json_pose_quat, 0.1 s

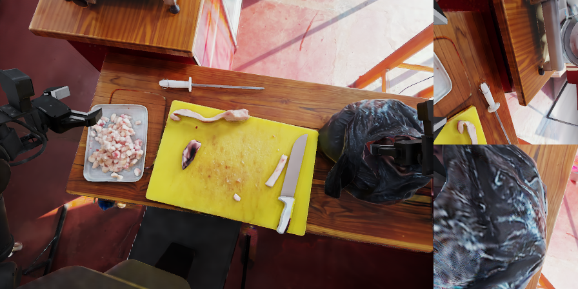R 502 -521 127, 31 3 -95, 40 -91 11, 79. L 351 333 199, 77 -21 -60, -25 -97 2, 107. Camera 240 -70 734, 18 6 -98, 31 -95 0
{"right": {"position": [0.502, -0.521, 0.127], "rotation": [0.021, 0.964, 0.211, 0.158], "gripper": 0.079}, "left": {"position": [0.351, 0.333, 0.199], "rotation": [0.064, 0.889, -0.106, 0.441], "gripper": 0.107}}

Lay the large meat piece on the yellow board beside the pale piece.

{"right": {"position": [0.505, -0.524, 0.114], "rotation": [0.023, 0.965, 0.211, 0.155], "gripper": 0.080}}
